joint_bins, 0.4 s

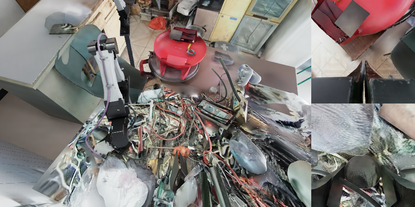R joints -82 95 60 -21 25 33, -2 -696 83, -36 -55 -76, -84 55 0, 62. L joints -18 67 66 -44 34 40, 265 141 246, 38 -71 -59, -92 -36 -16, 0. Camera 171 -829 810, 3 45 -89, 100 -7 0

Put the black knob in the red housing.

128 129 129 127 128 128 60 128 128 128 128 128 128 0
